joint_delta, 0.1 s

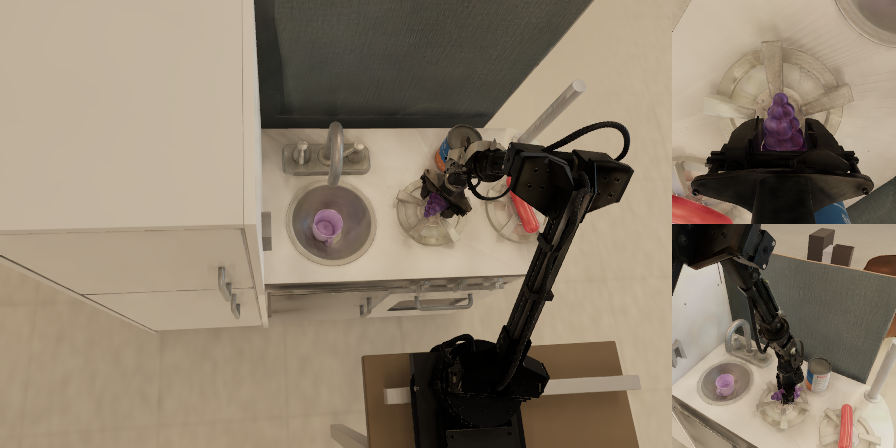R joints -7 40 25 3 25 37, 305 -35 44, 0 0 -100, 73 69 0, 37. Camera 3 250 850, 31 -12 -94, -5 -99 11

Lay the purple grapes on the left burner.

R500500500500500500485
